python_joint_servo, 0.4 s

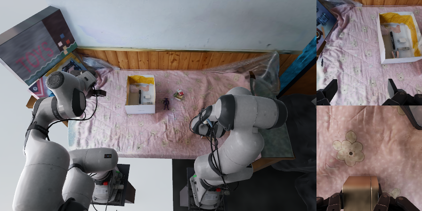R joints 2 5 -6 -170 8 175 -23, 312 -336 24, 0 0 -100, 17 -98 0, 52. L joints 7 -63 5 -162 -3 127 10, 351 356 398, 47 -3 -88, 0 -100 4, 89. Camera -194 -16 1157, 55 2 -84, 5 -100 1
right.servo_j([0.042, 0.092, -0.100, -2.962, 0.148, 3.049, -0.394])
right.gripper.move(0.052)
left.servo_j([0.128, -1.092, 0.081, -2.834, -0.052, 2.216, 0.179])
left.gripper.move(0.089)

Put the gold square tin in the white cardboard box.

right.servo_j([0.058, -0.113, -0.178, -2.989, -0.063, 2.874, -0.247])
right.gripper.move(0.012)
